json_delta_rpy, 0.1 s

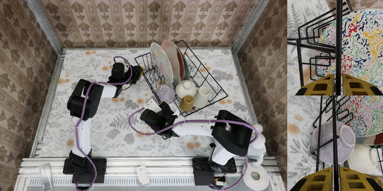R 279 -67 113, 88 -10 -46, 29 -66 70, 5. L 494 33 113, 63 -73 -27, 14 -24 96, 5. Camera -164 24 992, 49 0 -87, 0 -100 0

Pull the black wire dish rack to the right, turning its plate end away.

{"right": {"position": {"x": 3.0, "y": 6.0, "z": 0.3}, "rotation": {"roll": 0.3, "pitch": 0.1, "yaw": -2.2}, "grip": 0.00}, "left": {"position": {"x": 6.0, "y": -3.8, "z": 0.0}, "rotation": {"roll": -0.1, "pitch": 0.0, "yaw": -2.3}, "grip": 0.00}}
